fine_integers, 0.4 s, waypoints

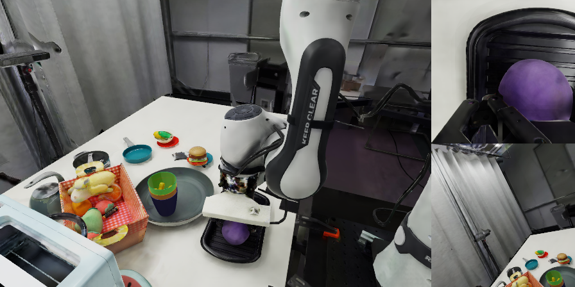R 368 -11 29, 0 1 -100, 99 17 0, 66. Camera 250 404 563, 33 -79 -52, -92 -39 0
36778,-1069,2906,-20215,-23984,-52,6628

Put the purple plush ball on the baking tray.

36720,-1104,3089,-20216,-24018,-57,2612
